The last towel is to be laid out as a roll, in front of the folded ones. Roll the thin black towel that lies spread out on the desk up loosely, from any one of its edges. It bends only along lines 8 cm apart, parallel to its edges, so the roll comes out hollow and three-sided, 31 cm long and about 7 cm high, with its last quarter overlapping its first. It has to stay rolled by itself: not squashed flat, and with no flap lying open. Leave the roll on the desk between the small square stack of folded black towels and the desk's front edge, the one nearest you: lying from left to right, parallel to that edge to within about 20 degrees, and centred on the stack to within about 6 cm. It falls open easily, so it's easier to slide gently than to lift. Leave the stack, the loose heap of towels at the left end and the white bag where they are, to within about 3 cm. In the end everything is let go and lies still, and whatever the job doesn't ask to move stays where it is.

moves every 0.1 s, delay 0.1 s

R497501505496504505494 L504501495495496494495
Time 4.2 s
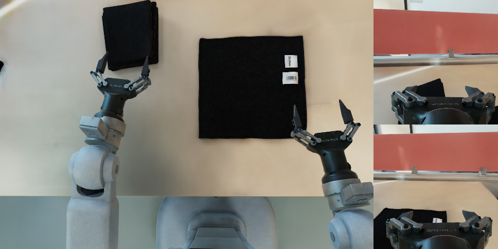C582 R561678289487529595599501513102e582654130 L448676320513527595599498487102e434670158

R494503510492509510494 L507503490491492489495
R489500517492510512490 L514498485491492486490e519502497
R486500521492510512493e487524531 L516499482491492486493e516500494
R485500523492510512490e489524536 L518502479490492488490
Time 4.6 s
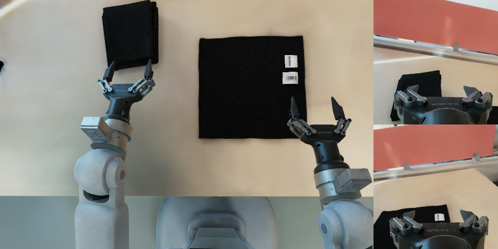C582 R559681295496540591598519496091e572661137 L452678314507539592598479501093e440670157

R483502522492509511493 L519503479490492487493
R484503523492510512491 L518503479491492487490
R484504523492510512494e467518539 L518505479490492488493
R485504523492510512491e477515541 L520505479490492487490e503501501
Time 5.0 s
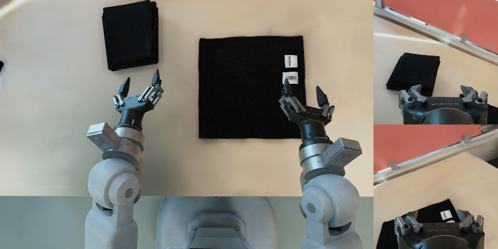C582 R554683302501550586593531481082e563668150 L458681306505551586592463517084e441670156

R485504523492509511493 L519503481491492487493e512502502
R484504523492509512490 L518504482491492487490
R485505523492509511493e504509548 L519504482490492487493
R487505524492510511491e507506549 L519506482490491486490e514501504
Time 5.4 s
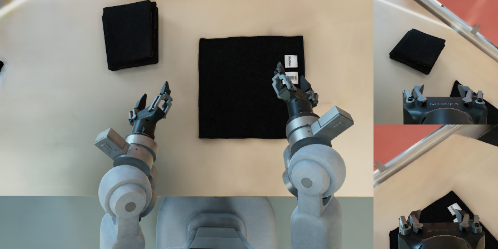C582 R548686312503563578580545460070e557674170 L466685296505565576578450537071e448671156

R488505523492510511493 L518505483491491486493e497502505
R488505523492510511490 L517508482490492488490
R486506523491510511493e504498547 L518508483490492488493
R488507524491510511491e507496546 L520509484490492486490e495502507
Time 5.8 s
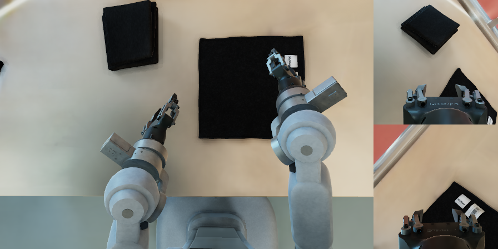C582 R542689320502573568564551443059e557674188 L474689288510575566561443555061e452671157

R490507524492510510494 L519510485490491487493e491502506
R490509522492510511491 L517511486490491488490
R488510521491510512493e504491539 L520513486490492487493
R492511521491511511490e507489538 L518515487490492486490e495501503
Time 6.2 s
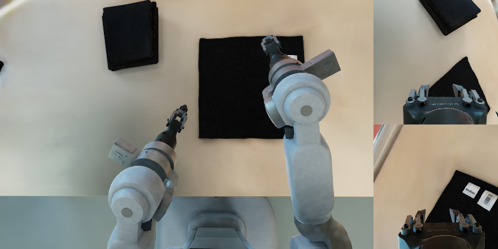C582 R537693328498581558545553428049e557672205 L482693281518581555541443571050e452672159

R493511522491510510493 L517517487489492487493e491501503
R492514520491510511490 L516519489489491488490
R491514519491510511493e503488530 L517518491490492488493
R497510511494506506500e512491520 L510512494494495493500e487501503
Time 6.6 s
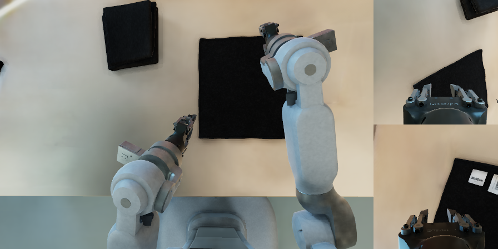C582 R533699337491587548525548416037e558668217 L490700276528585545521449583039e451672160

R501509509495505504494 L506512496494496494493e482501504
R498512508495506506494 L509512497494496493494
R497511509495506506500e511493514 L508512498494495494500
R498508507496505505500e519493513 L508509498496496494500e483500504
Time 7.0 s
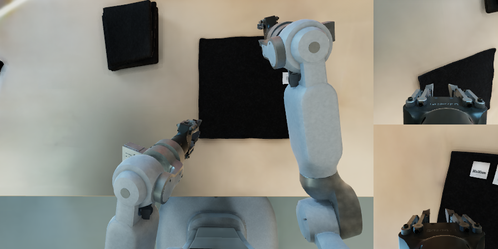C582 R531703339487590542515544411031e560665223 L493705275532586540511454588033e448672161

R505507506497504503494 L505508498496497495493e473500506
R502507503497504503494 L501508499496497496493
R501507502497504504500e514495507 L505506500496497495500
R499505503497504505500e519493509 L504507500496497496500e481500507
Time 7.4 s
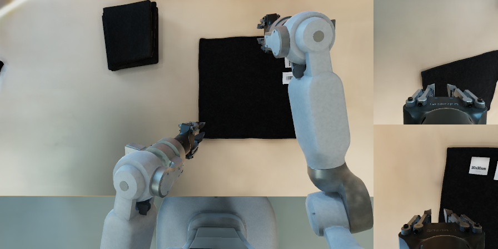C582 R531705341483591539507541409026e564663227 L495707274537585537504459591027e443672163

R506506504497504502500 L504507500496497496500e473499509
R502505503497503502500 L501506501497498497500
R500503501499502502500e509496504 L502503500
Re510497502 Le493499502
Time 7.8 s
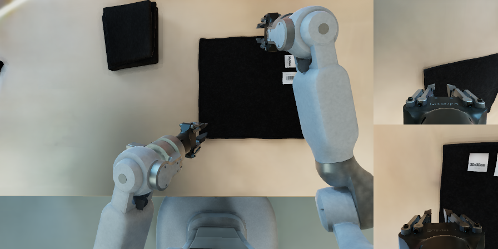C582 R532708342481591536502537407025e568661229 L496710274540585534499463593027e438672165

R503500501 Le492499502
R500498502
R500498501
hold
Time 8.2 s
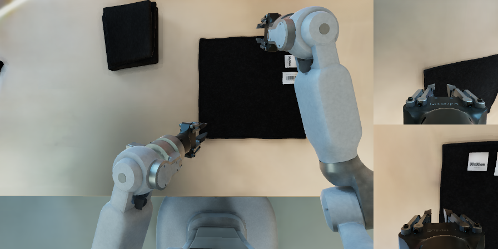C582 R532708342482591537502538407025e570661229 L496709274540585534499463593027e437672165

hold
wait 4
R496507499
R492513498500501500500
R493512496
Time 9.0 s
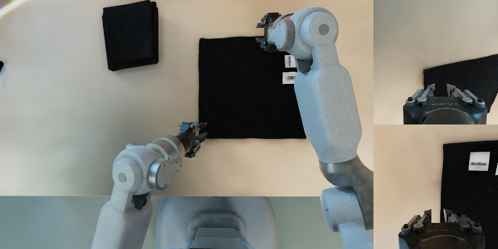C582 R532709342482591538501538408025e571661229 L496709274540585534499463593027e437672165

R496511497e516495504
R499510500499501500500e522493506
R505511500
R500508500
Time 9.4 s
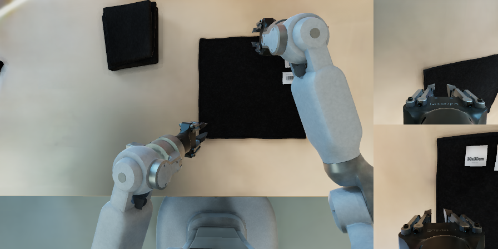C582 R530713341482591537500537407025e575660229 L496709274540585534499463593027e437672165

R499508500e512496503
R498508499e515494504
R504507501501501498486
R501506500500501499486
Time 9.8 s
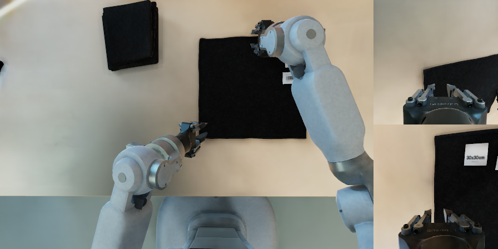C582 R530716341483591538499538407021e578658230 L496709274540585534499463593027e437672165

R499505499500500500479e506497502
R499502500500500500485e507496503
R503500501500500499494
hold
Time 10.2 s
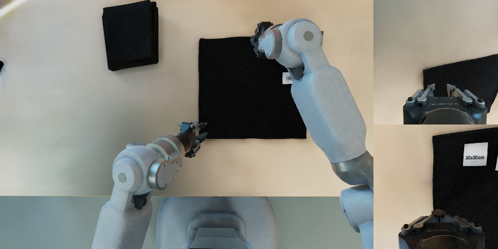C582 R530717341483591537499538407000e580658230 L496709274540585534499463593027e437672165

hold
hold
hold
hold
hold
